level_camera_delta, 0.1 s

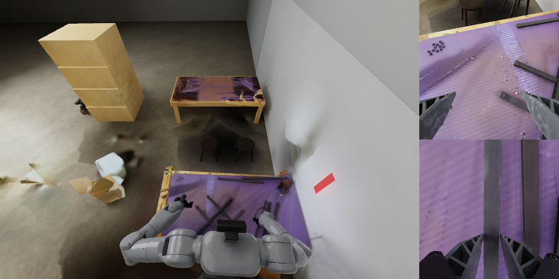R 397 1489 279, 4 100 5, 88 -1 -47, 20. L -200 1309 422, 20 83 53, 95 -2 -33, 83. Camera 1539, -1 78 63, 100 1 0

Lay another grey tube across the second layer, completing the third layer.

R463480535501508500480 L500500500500500500501
